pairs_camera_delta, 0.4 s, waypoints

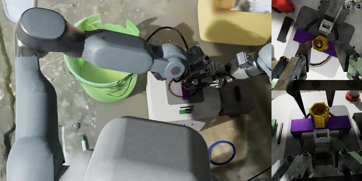R 216 -26 1254, -76 27 59, -8 -94 32, 22. L 185 -34 1209, 30 16 94, 47 84 -29, 36. Camera 1450, 0 -32 -95

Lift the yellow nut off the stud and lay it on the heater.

R: position x=+0 y=-1 z=+0 rotation rx=-0.1 ry=-0.3 rz=+0.5 grip=-22 | L: position x=-3 y=-4 z=+2 rotation rx=+0.2 ry=+5.3 rz=+16.6 grip=+1
